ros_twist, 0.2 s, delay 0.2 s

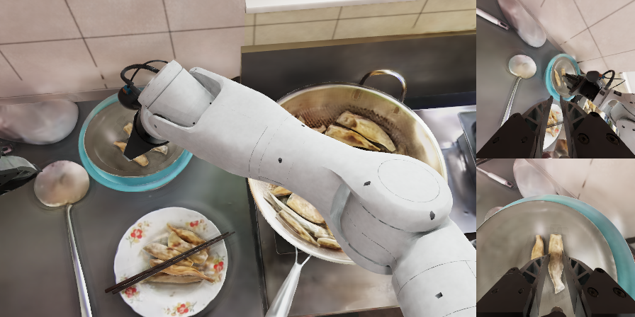R 524 201 74, 28 41 -87, 82 -58 -1, 23. L 375 318 234, 51 -37 -78, 46 -64 61, 18. Camera 113 21 801, 44 -1 -90, -2 -100 0

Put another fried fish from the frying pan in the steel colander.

right_twist: {linear: {x: 0.000, y: 0.002, z: 0.009}, angular: {x: 0.01, y: -0.01, z: 0.01}}
right_gripper: {position: 0.052}
left_twist: {linear: {x: 0.000, y: 0.000, z: 0.000}, angular: {x: 0.00, y: 0.00, z: 0.00}}
left_gripper: {position: 0.017}
